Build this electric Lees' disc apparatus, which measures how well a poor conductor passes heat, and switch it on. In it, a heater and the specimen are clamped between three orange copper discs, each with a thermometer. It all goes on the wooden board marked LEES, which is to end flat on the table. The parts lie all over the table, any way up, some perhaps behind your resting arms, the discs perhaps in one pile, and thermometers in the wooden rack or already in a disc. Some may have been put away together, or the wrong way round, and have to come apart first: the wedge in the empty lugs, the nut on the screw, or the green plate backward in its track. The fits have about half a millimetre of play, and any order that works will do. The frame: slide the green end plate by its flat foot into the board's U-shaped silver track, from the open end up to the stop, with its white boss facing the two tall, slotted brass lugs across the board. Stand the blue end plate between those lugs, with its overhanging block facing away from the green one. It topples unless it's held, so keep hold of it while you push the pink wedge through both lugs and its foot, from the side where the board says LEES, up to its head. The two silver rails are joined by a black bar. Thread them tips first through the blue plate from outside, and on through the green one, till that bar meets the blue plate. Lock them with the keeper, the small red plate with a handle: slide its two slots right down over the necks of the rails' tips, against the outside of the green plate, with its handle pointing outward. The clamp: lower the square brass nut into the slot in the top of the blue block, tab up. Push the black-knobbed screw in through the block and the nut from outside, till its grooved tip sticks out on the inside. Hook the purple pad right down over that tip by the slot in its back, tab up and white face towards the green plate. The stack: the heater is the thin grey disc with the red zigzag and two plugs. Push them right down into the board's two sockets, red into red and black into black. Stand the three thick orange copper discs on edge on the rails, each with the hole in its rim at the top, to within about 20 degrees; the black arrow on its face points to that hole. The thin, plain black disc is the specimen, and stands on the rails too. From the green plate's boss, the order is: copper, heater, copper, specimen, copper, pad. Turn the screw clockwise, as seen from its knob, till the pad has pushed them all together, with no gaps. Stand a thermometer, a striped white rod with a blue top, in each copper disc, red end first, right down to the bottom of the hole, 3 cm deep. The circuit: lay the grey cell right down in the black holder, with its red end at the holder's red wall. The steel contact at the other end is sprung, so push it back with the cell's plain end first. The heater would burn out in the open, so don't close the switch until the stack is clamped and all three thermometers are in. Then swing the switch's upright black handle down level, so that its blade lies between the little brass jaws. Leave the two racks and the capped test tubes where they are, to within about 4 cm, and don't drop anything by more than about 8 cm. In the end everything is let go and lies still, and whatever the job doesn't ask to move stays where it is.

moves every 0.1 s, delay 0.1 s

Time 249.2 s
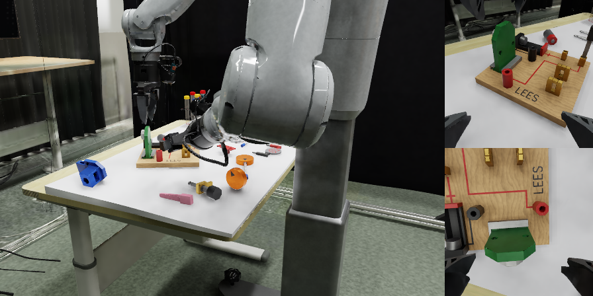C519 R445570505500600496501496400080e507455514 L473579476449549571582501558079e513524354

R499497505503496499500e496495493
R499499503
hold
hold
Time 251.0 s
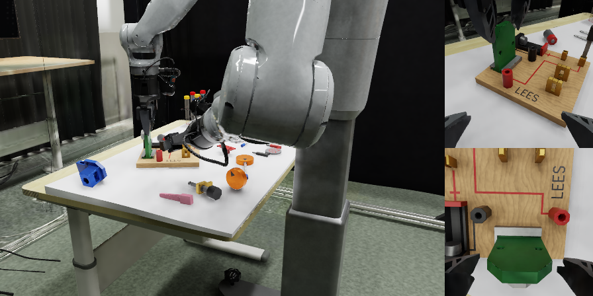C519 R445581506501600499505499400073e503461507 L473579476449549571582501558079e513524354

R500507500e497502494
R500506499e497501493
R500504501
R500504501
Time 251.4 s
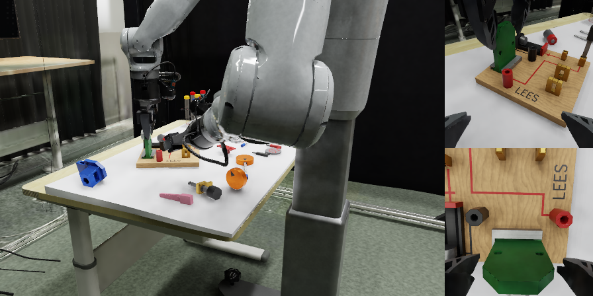C519 R446583506501600499505499400073e502462506 L473579476449549571582501558079e513524354

R499504500
R500505499
R500505500
R500505500
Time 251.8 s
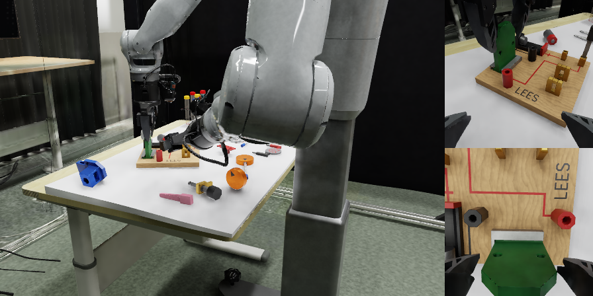C519 R446584506501600499505499400073e502463505 L473579476449549571582501558079e513524354

R499503500
R500503500
R500504500e498499494
R500504500e497500494
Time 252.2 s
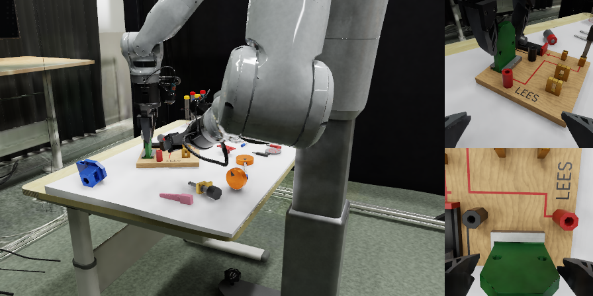C519 R446586505501600499505498400073e502465504 L473579476449549571582501558079e513524354

R500503501
R499503501
R499504500
R500503500
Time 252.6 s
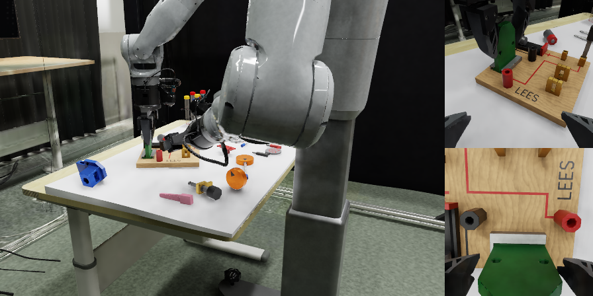C519 R445587506501600499505499400073e501465503 L473579476449549571582501558079e513524354

R500502499
hold
R500501500501500501460
R500500500501500501460
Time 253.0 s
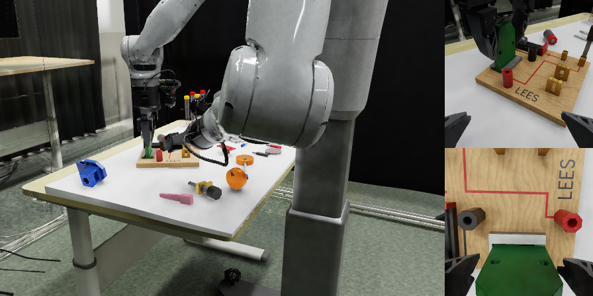C519 R445587506500600500505500400059e501466503 L473579476449549571582501558079e513524354

R501500499500500500460
R501500500500500500460
R500500500500500500460
R500500500500500500460
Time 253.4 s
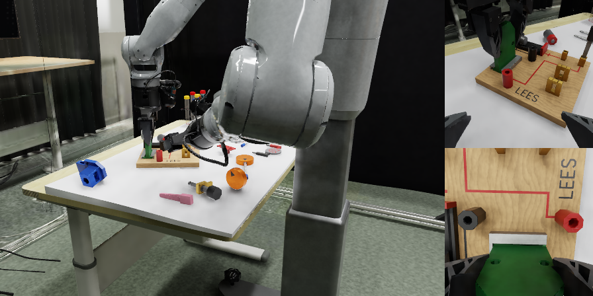C519 R445587506500600500505500400056e501465503 L473579476449549571582501558079e513524354

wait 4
R500500498
R500500497
R501500495
R501500494
R501500494
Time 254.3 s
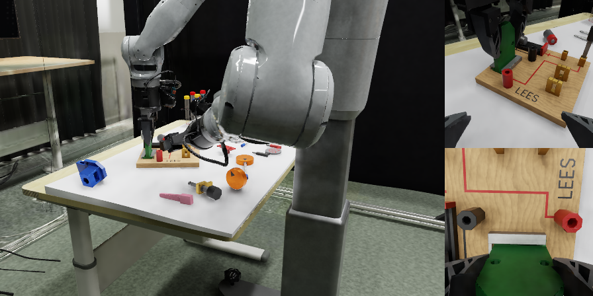C519 R445587505500600500505500400056e501465503 L473579476449549571582501558079e513524354

R500500495
R500500494
R500500494
R501500494
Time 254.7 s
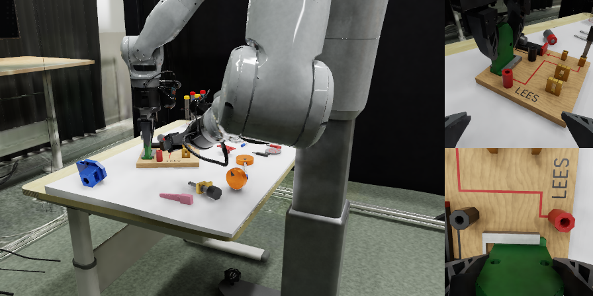C519 R445587503500600500505500400056e501465502 L473579476449549571582501558079e513524354

R500499495
R500499494
R500500494
R500500494e497497493
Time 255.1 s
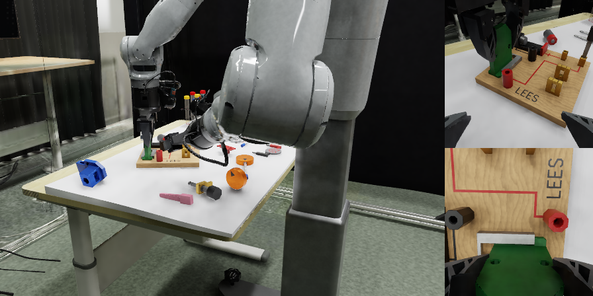C519 R446587502500600500505500400056e501465501 L473579476449549571582501558079e513524354

R500499493e497497492
R500499497
R500500497
R500499496
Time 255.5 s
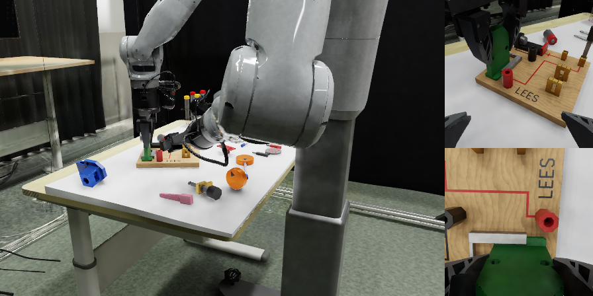C519 R446587500500600500505500400056e500464500 L473579476449549571582501558079e513524354

R500499495
R500499494
R500499494
R499499493
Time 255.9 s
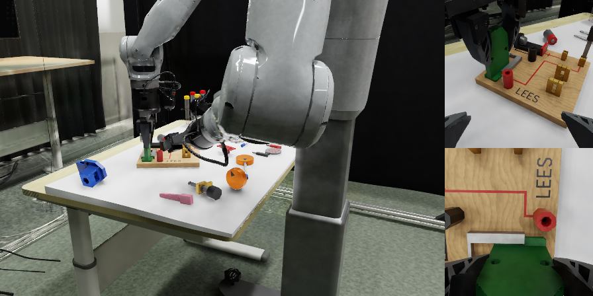C519 R446587499500600500505500400056e500464499 L473579476449549571582501558079e513524354

R499499493
R499499493
R499499494
R499499495
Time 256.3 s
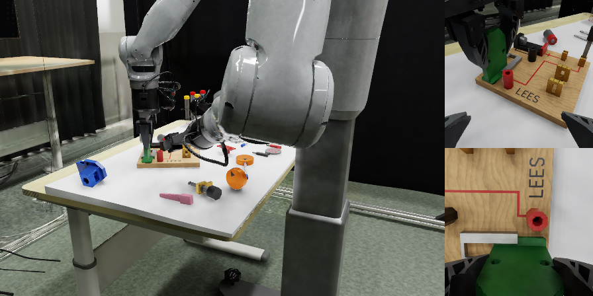C519 R446587497500600500505500400056e500463499 L473579476449549571582501558079e513524354

R499499494
R499499494
R499499493
R499499494
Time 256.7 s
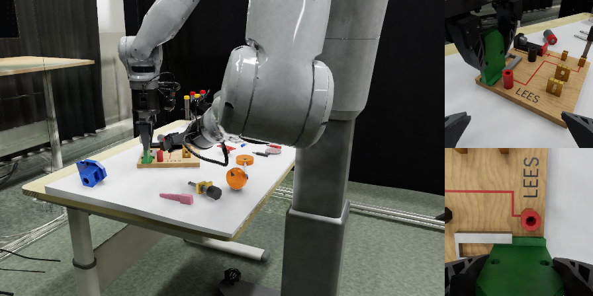C519 R446587496500600500505500400056e499463498 L473579476449549571582501558079e513524354

R499499494
R499499494
R499499494
R499499494
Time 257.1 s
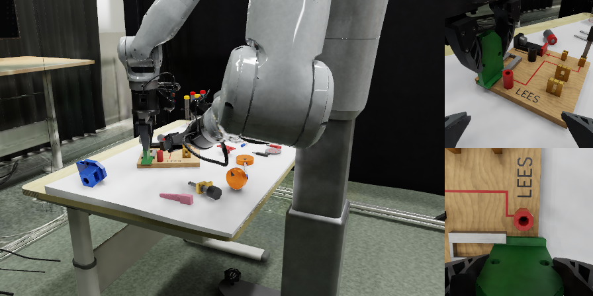C519 R446587494500600500505500400056e499463498 L473579476449549571582501558079e513524354

R499499494
R499499494
R499499494
R499499494
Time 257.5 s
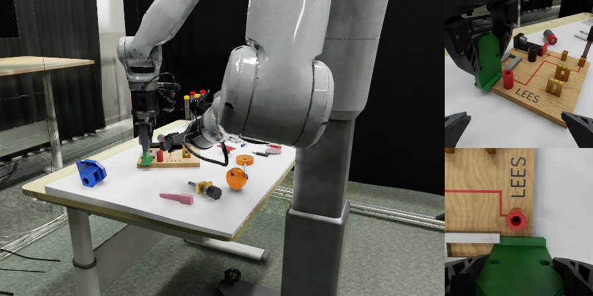C519 R446587492500600500505500400056e499463497 L473579476449549571582501558079e513524354

R499499494
R499499495
R499500495
R499500496
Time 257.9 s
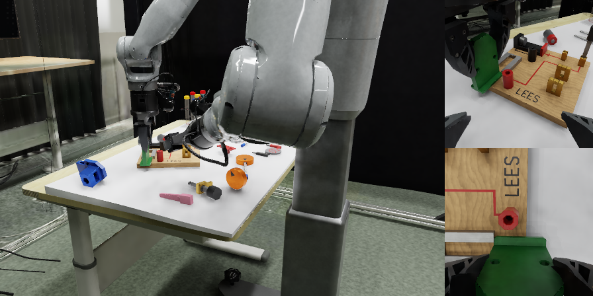C519 R446587491500600500505500400056e499463497 L473579476449549571582501558079e513524354

R500500498
R500500499
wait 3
R499496496
R499493493
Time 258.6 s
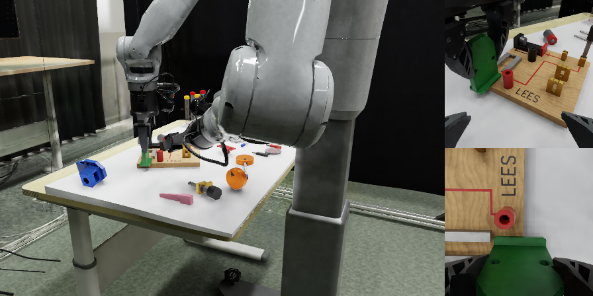C519 R446587490500600500505500400056e499462496 L473579476449549571582501558079e513524354

R499491490
R500490489
R500493493500522500490
R499497497500544500490
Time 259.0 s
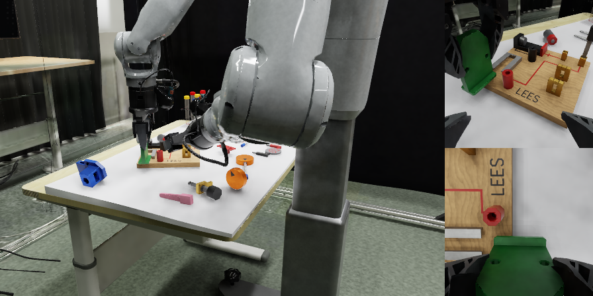C519 R446583487500600500482500402056e499460496 L473579476449549571582501558079e513524354

R500500500499552500490
R500501500499552500490
R500500500500552500490
R500500499500552500490
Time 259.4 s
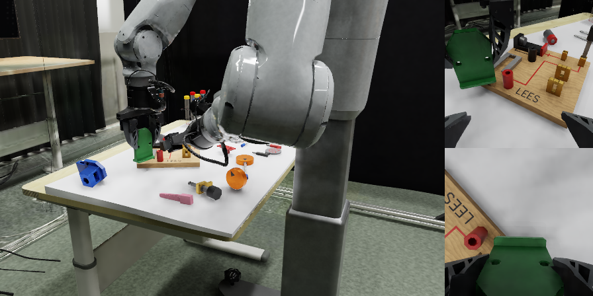C519 R446583487499600500424500435056e500461499 L473579476449549571582501558079e513524354

R501500498499552500490
R500501499499552500490
R500501499499552500490
R500501499499553500490
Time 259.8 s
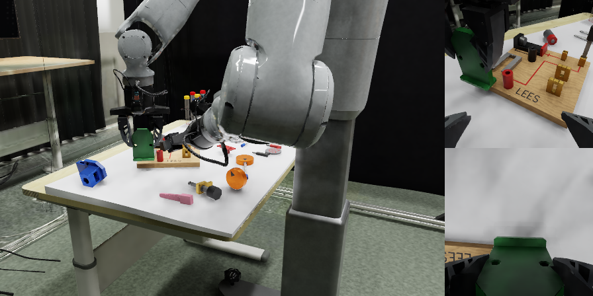C519 R446583487500600501400500507056e501465503 L473579476449549571582501558079e513524354

R499500499499552500490
R499501499499552500490
R500501499499552500490
R501502498498553500490
